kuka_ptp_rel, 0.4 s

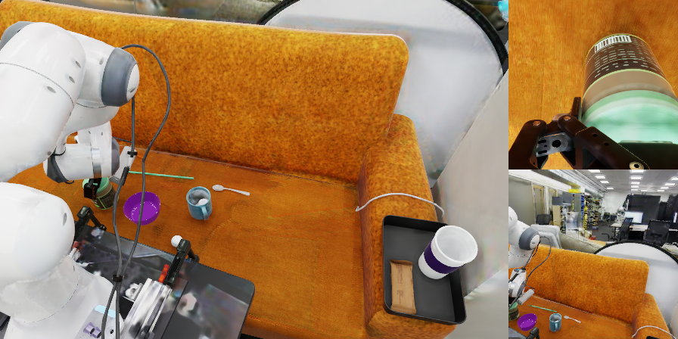R joints 11 80 19 -102 -24 179 -63, 398 342 67, -11 27 -96, -98 -18 6, 85. Camera -74 -383 1065, 57 20 -79, 33 -94 0

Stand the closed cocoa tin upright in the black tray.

PTP_REL {A1 0.08, A2 -0.60, A3 -0.16, A4 -0.60, A5 -0.04, A6 0.28, A7 0.18}
GRIP(43.5)
